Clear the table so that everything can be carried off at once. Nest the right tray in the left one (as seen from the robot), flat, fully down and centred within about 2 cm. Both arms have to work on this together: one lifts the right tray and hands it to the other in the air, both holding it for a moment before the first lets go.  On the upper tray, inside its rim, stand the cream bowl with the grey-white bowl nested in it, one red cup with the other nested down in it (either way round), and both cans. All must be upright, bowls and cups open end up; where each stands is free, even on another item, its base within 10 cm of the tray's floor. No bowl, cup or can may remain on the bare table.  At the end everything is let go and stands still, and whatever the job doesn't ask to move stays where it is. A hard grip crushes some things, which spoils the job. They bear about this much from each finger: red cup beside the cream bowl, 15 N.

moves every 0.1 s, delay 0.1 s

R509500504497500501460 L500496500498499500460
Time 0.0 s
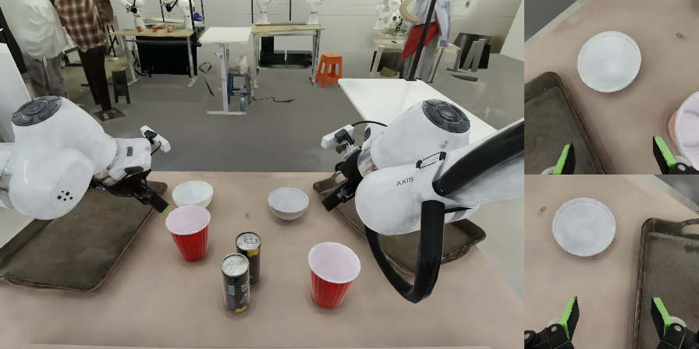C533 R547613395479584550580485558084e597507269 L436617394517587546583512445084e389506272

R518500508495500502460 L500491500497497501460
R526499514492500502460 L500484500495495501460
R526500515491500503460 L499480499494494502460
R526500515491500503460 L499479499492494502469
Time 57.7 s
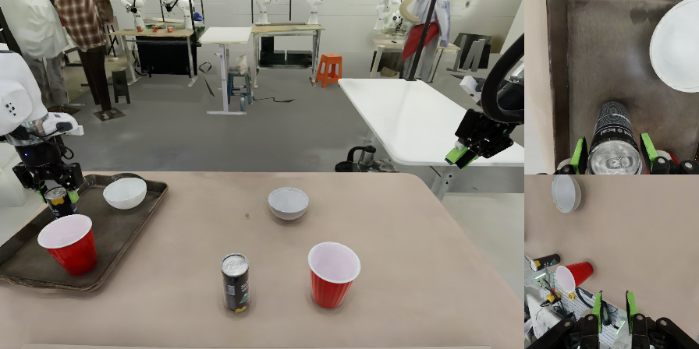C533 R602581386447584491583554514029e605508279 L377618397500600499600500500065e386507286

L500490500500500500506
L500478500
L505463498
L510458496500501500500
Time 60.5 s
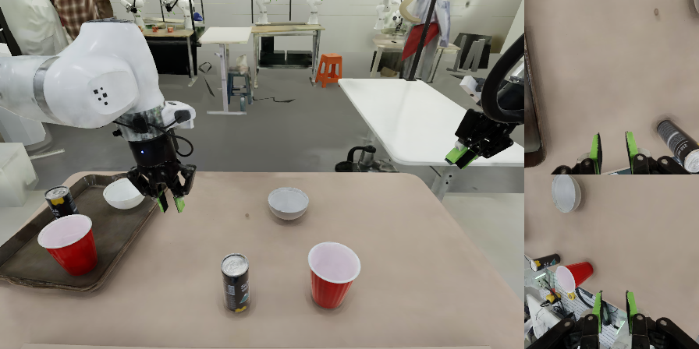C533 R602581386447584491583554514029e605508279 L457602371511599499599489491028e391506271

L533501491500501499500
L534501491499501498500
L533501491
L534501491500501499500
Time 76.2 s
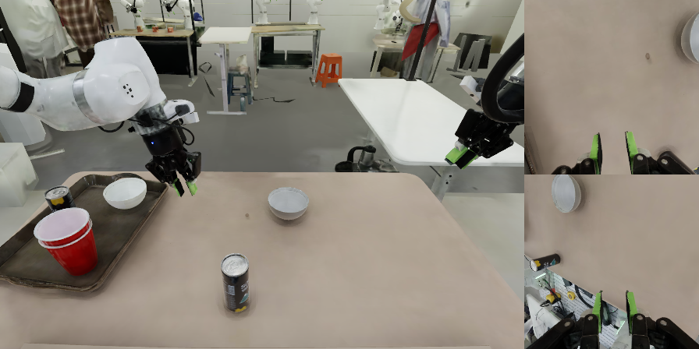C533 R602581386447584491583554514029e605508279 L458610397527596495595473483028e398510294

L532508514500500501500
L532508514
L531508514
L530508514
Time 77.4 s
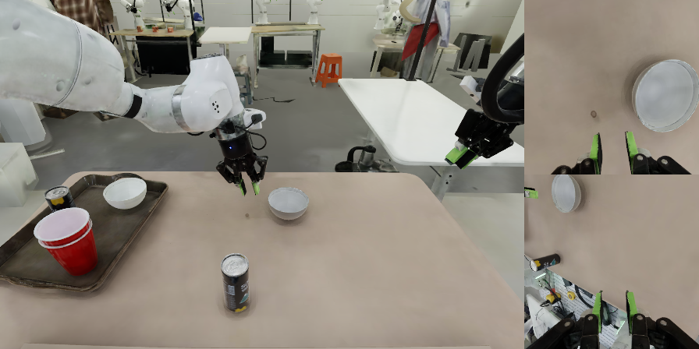C533 R602581386447584491583554514029e605508279 L494620412525597496595475483028e417525317

L518504508
L514505506
L509502505500499501500
L507500504
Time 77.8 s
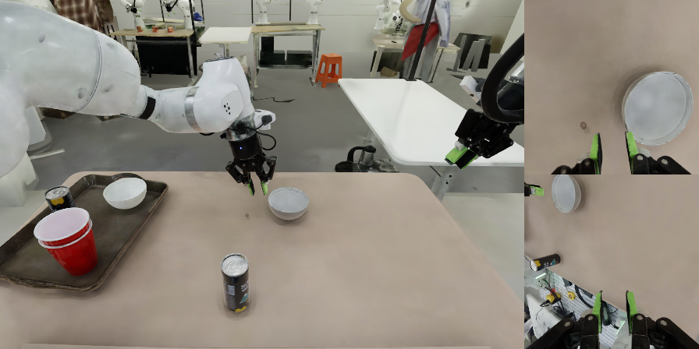C533 R602581386447584491583554514029e605508279 L500622414524597496595476483028e420528320

L509502503
L507503503
L506502503
L507501503
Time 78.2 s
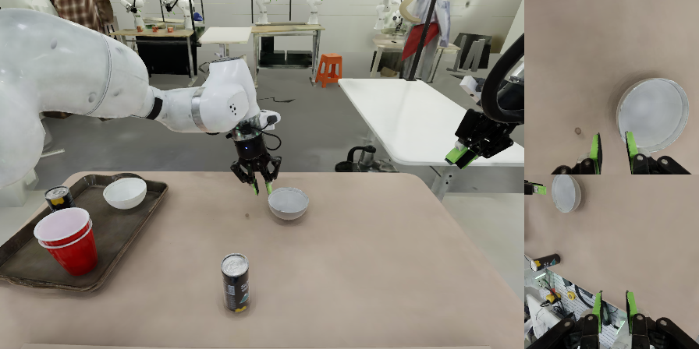C533 R602581386447584491583554514029e605508279 L503623416524597496596476483028e422530322

L507501503
L504501502
hold
hold
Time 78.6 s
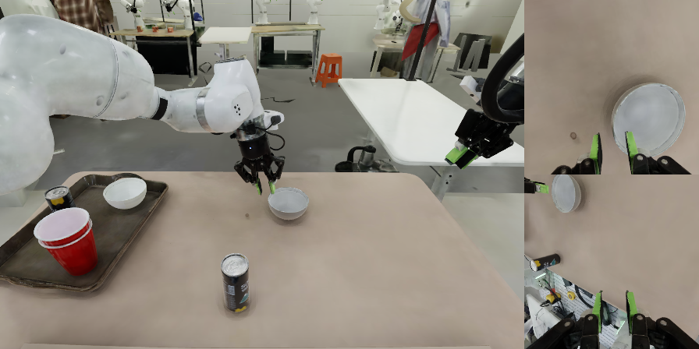C533 R602581386447584491583554514029e605508279 L505623416524597496596476483028e423532323

hold
L501506500
L503511500
L504513500
L504510501
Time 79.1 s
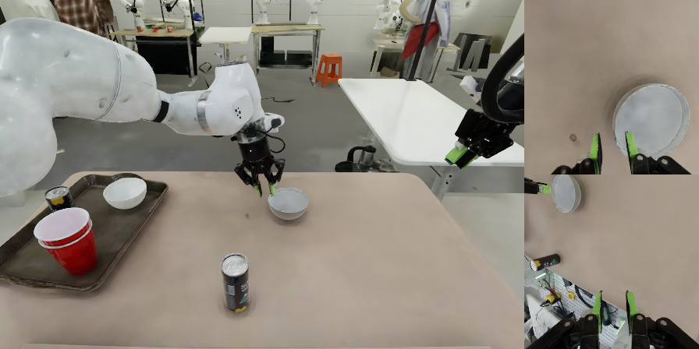C533 R602581386447584491583554514029e605508279 L505626416523597495596476483028e423533323

L503507500
L502507500
L503509500
L503508501
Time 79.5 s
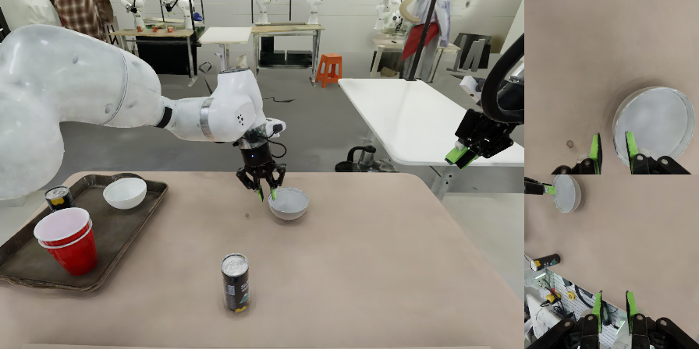C533 R602581386447584491583554514029e605508279 L506629416523597495596476483028e424534324

L503506501
L502503501500500501472
L501501500500500501472
L501500500500500500475
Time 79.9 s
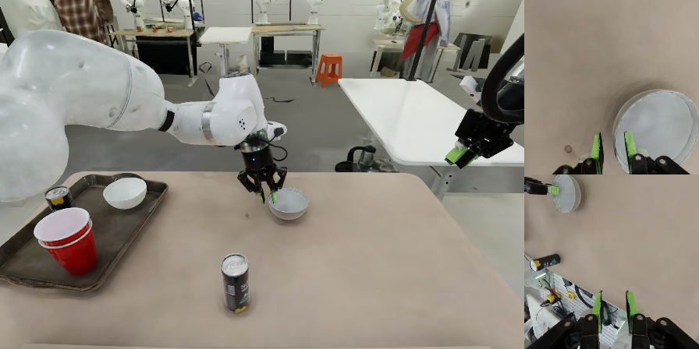C533 R602581386447584491583554514029e605508279 L507631416523597495596477483020e425535325

L500500501500500500485
L500500501500500500495
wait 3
L498490500
L496479500
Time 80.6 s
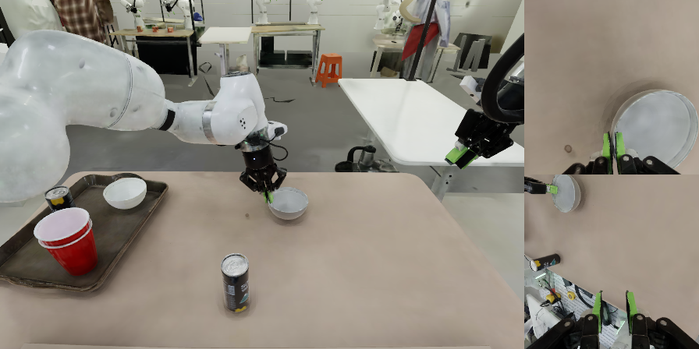C533 R602581386447584491583554514029e605508279 L507631416522597495596477483005e425535324

L484468500
L474465500
L469471501
L472475500
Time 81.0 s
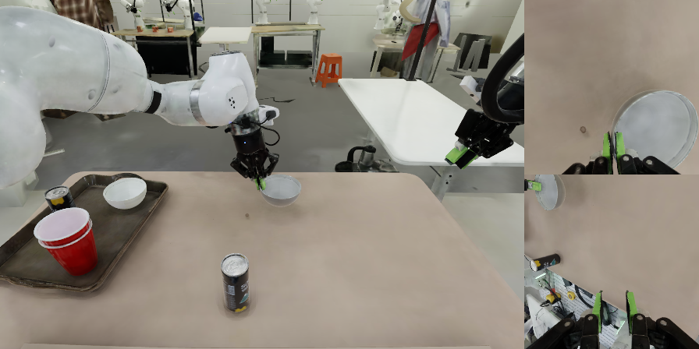C533 R602581386447584491583554514029e605508279 L499619417522597496596477483004e421530321

L473481499
L471484499
L469487500
L469489500
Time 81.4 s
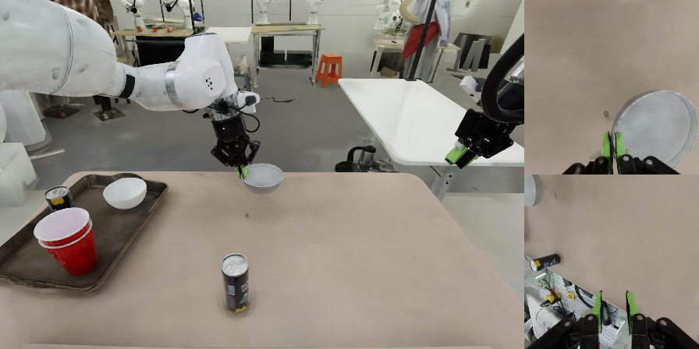C533 R602581386447584491583554514029e605508279 L487611418522597496596478483004e415524318

L468493500
L468495499
L468497499
L468497500
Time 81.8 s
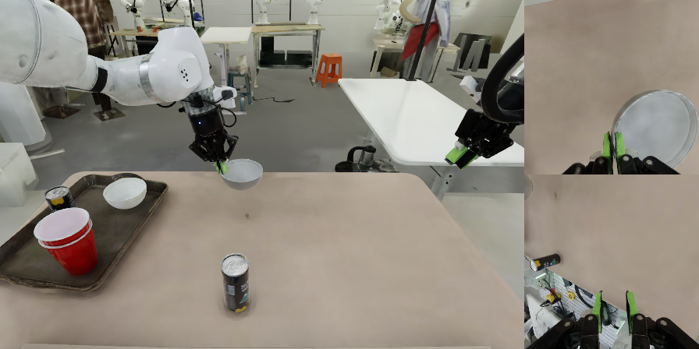C533 R602581386447584491583554514029e605508279 L474609419522597495596478483004e409520315

L467498500
L467499500
L468499499
L468498500
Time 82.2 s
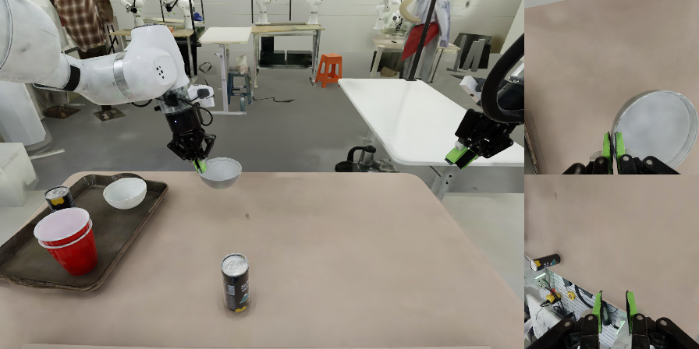C533 R602581386447584491583554514029e605508279 L459608420522597495596478483004e405518312

L468498500
L468499500
L469499500
L468499500
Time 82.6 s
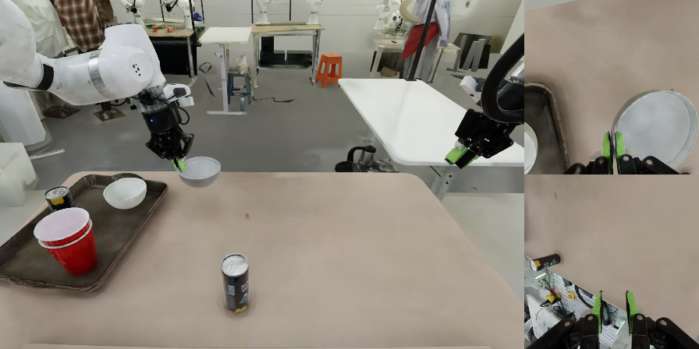C533 R602581386447584491583554514029e605508279 L445608421522597495596478483004e401516310

L468498500
L468499500
L468499500
L468499500
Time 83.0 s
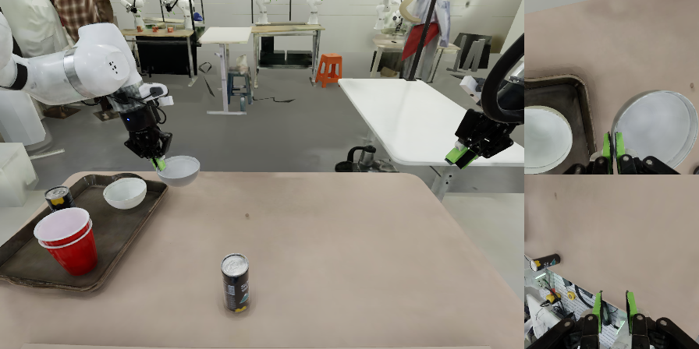C533 R602581386447584491583554514029e605508279 L431608421522597495596478483004e398515309

L468499500
L469499500
L469500500
L469500500
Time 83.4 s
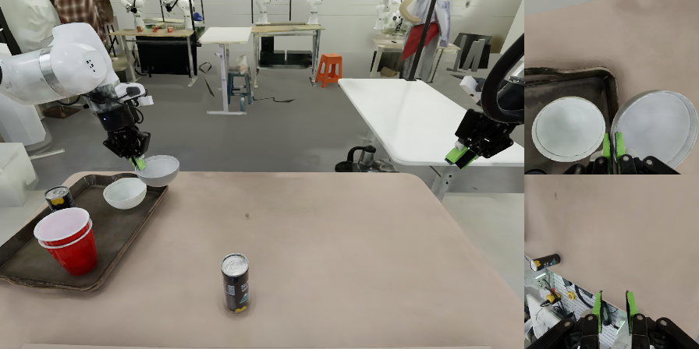C533 R602581386447584491583554514029e605508279 L417608422522597495596478483004e395515309

L468501500
L470502501
L483501500
L487502501
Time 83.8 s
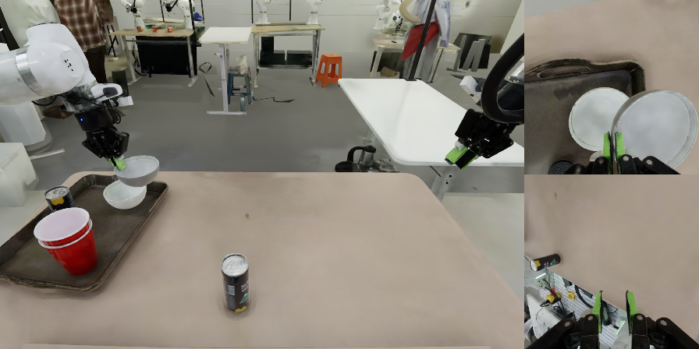C533 R602581386447584491583554514029e605508279 L404609423522597495596477483004e392515309

L487502501
L481503501
L486501500
L493500500
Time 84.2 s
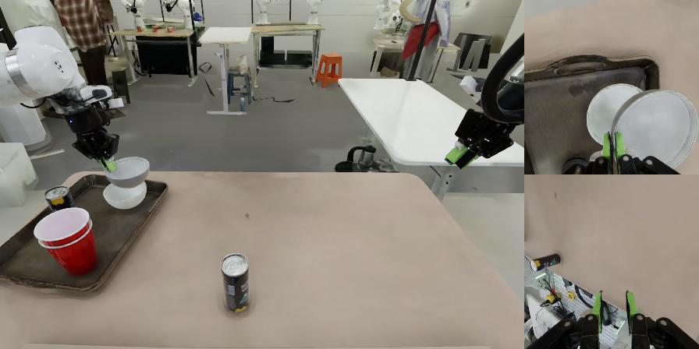C533 R602581386447584491583554514029e605508279 L398611423522597495596477483004e391515310

L494501501
L492502501
L493501501
L494500500
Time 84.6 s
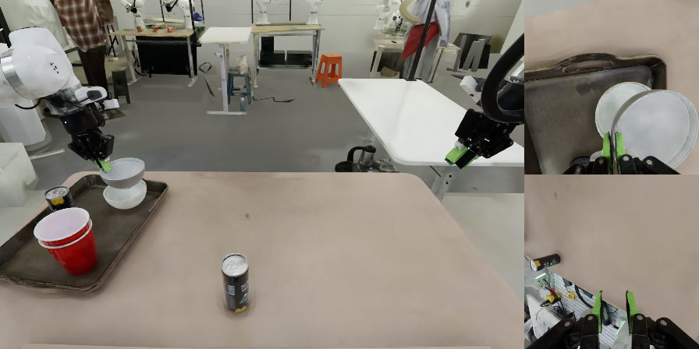C533 R602581386447584491583554514029e605508279 L394611423522597495596478483004e390515311

L494500500
L495501500
hold
hold
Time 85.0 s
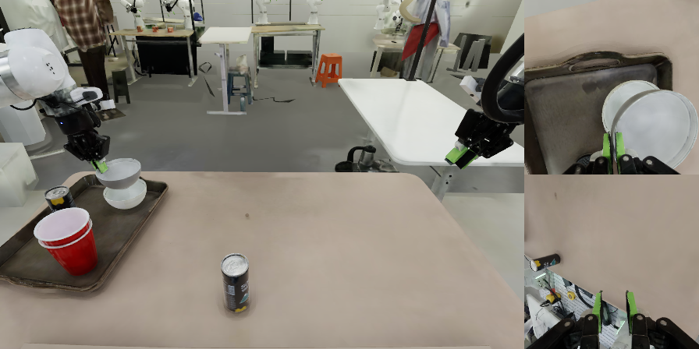C533 R602581386447584491583554514029e605508279 L392612423522597495596477483004e390515311

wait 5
L500510500
L500521500
L499528501
L500527502
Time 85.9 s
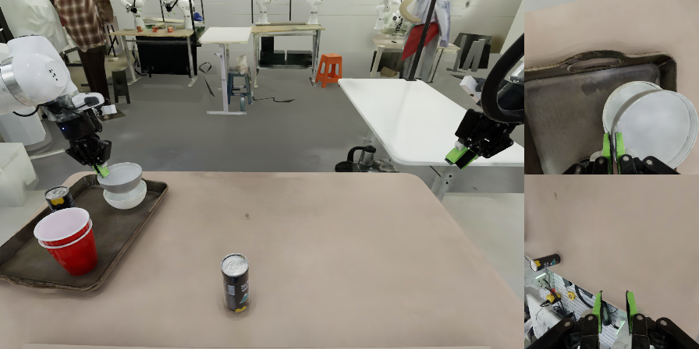C533 R602581386447584491583554514029e605508279 L392617423522597495596477483004e390516312

L499516501
L499511501
L499505501501500499526
L500503501501500499526
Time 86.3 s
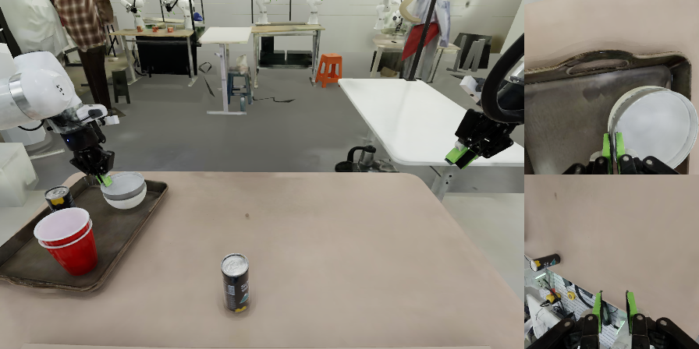C533 R602581386447584491583554514029e605508279 L392623423523597495596477483005e390517314

L500502500501500500524
L500501500500500501515
L498489500500500501505
L495477500
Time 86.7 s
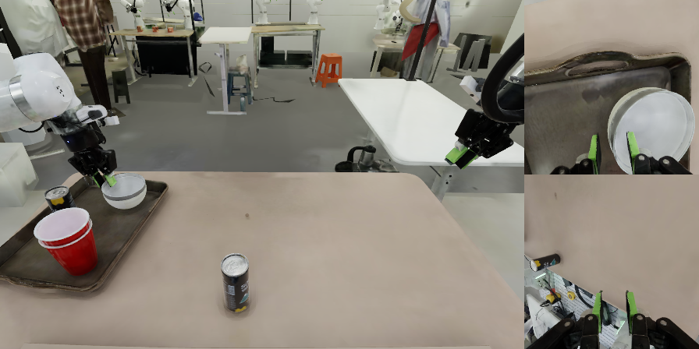C533 R602581386447584491583554514029e605508279 L392623424523597496596476483031e390517314

L504466492500500501540
L514466484500500501540
L524476479500500502540
L524486478500500503540
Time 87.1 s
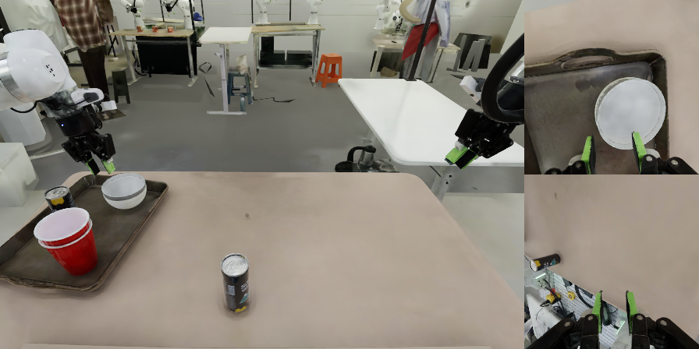C533 R602581386447584491583554514029e605508279 L396610420523597496596477483047e390514307

L523495478500500503533
L525496478501500502523
L525497477501500502514
L525499477501500503505
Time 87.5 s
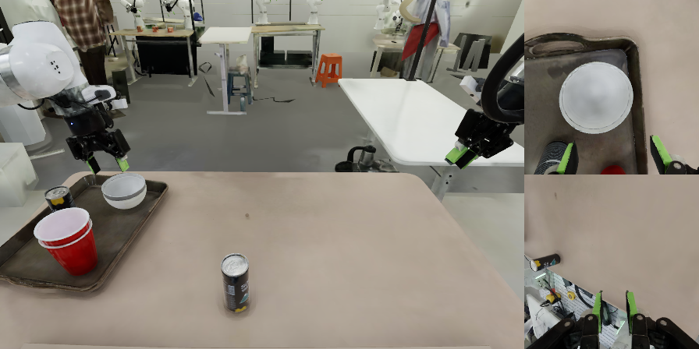C533 R602581386447584491583554514029e605508279 L406607411520598496596480482082e391510298

L526501478
L526501478501499502500
L525501478501499502500
L525501477501500503500
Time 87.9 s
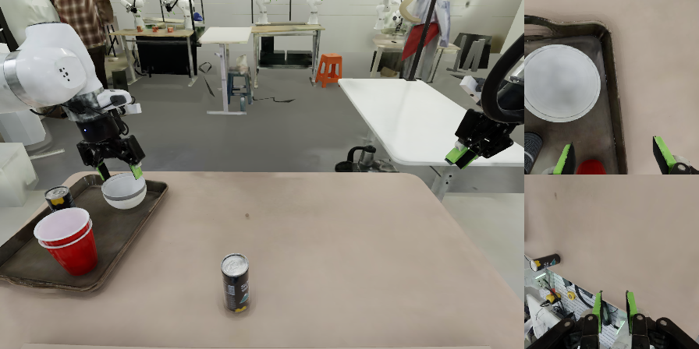C533 R602581386447584491583554514029e605508279 L418606402517598497597482482084e391508289

L526501477
L525501478500499502500
L525501478501499502500
L526501478501500503500
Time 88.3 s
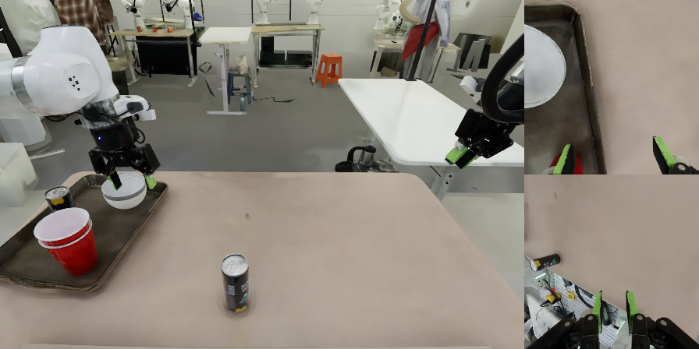C533 R602581386447584491583554514029e605508279 L429606392515599497597485483084e391507283

L526501478
L525501479501500502500
L525501479501500502500
L526501477501500503500
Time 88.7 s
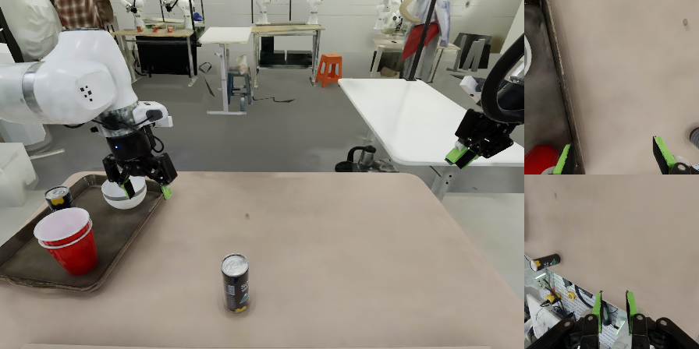C533 R602581386447584491583554514029e605508279 L440607383512599497598488482084e391506277

L525500478
L525500479501499502500
L526501478
L527501478501500502500
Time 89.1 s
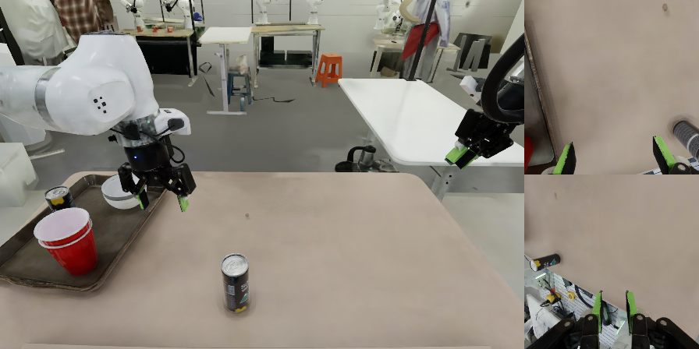C533 R602581386447584491583554514029e605508279 L451606374509600498598491482084e391506273

L526501478501500503500
L525500479
L525501478500500502500
L525500478500500502500
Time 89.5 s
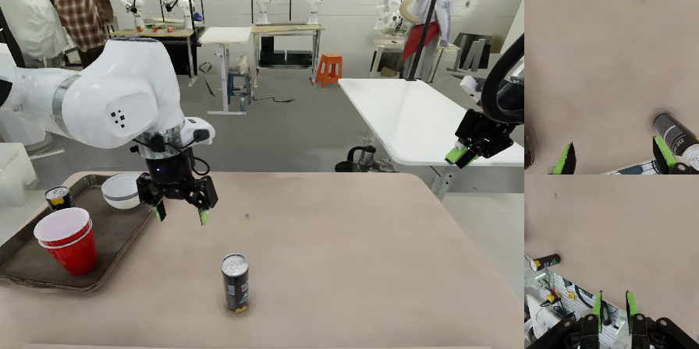C533 R602581386447584491583554514029e605508279 L463607364506600499598494482084e392506271

L526500478
L527500478501499502500
L526501479501499502500
L526502480501500503500
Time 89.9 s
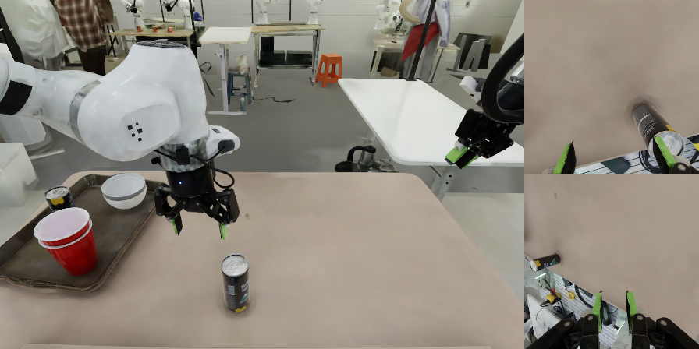C533 R602581386447584491583554514029e605508279 L474606355504600499598496482084e393506270

L515501489
L512502491
L512502491
L516503487500500501500
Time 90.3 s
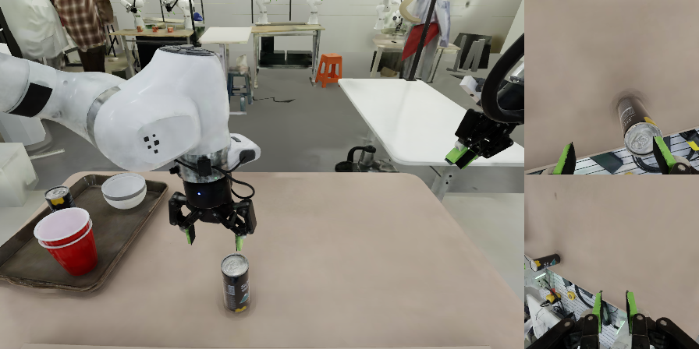C533 R602581386447584491583554514029e605508279 L481607349502600500598498482084e395506271

L512503492
L507504496
L506504496
L507505495
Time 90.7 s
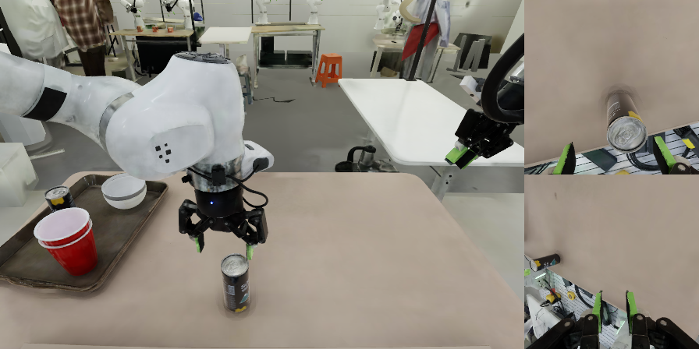C533 R602581386447584491583554514029e605508279 L485608345501600499598499482084e396507271

L506505497501500501500
L505505498
L506504497
L505503497
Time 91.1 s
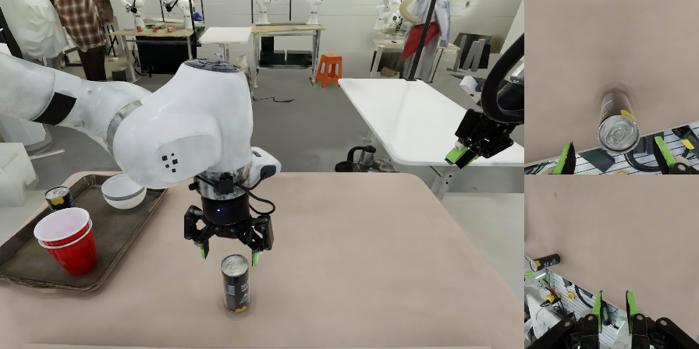C533 R602581386447584491583554514029e605508279 L487610343500600500598499482084e397507272

L503502499
hold
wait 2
L501509504
L502515505
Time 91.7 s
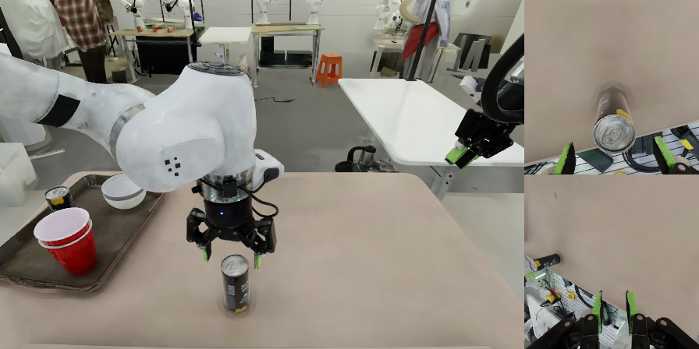C533 R602581386447584491583554514029e605508279 L488611343500600500598500482084e398507273

L502518506
L501513504
L500509501
L499508500
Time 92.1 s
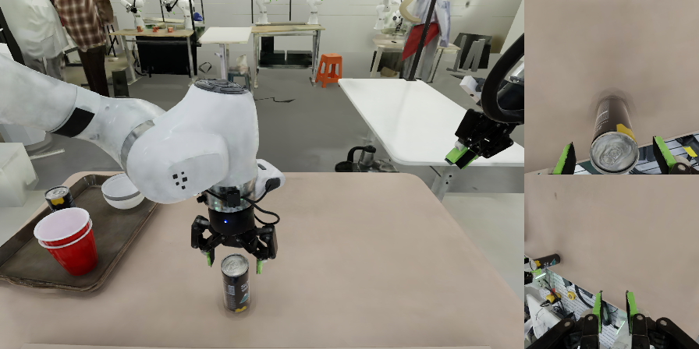C533 R602581386447584491583554514029e605508279 L489616345500600500598500482084e400507277

L500508500
L500508500
L500508500
L500507500
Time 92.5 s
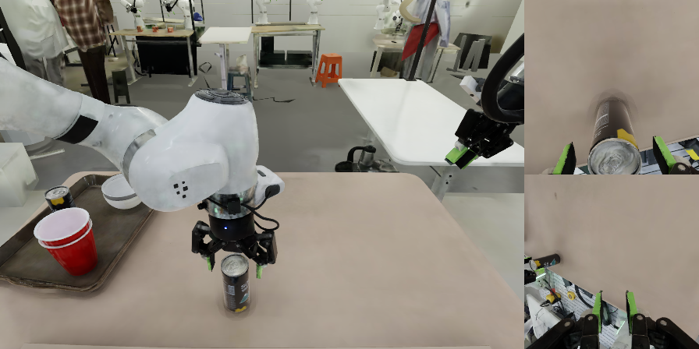C533 R602581386447584491583554514029e605508279 L489620345500600500598500482084e401507278

L500503501500500501460
L500501501500500501460
L500500500500500500460
L499500500500500500460
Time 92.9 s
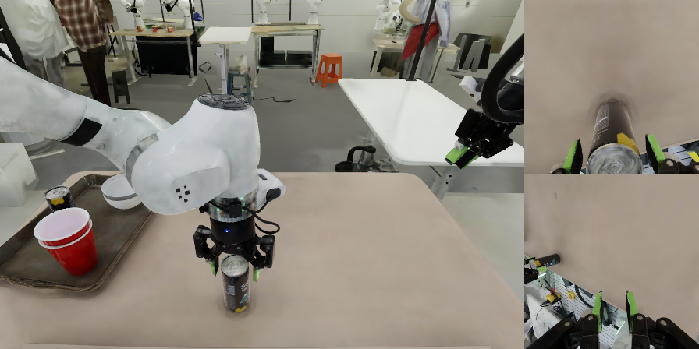C533 R602581386447584491583554514029e605508279 L489621345500600500598500482066e401507278

L499500500500500500460
L499500500500500500460
L499500500500500500460
L497489501500500500460
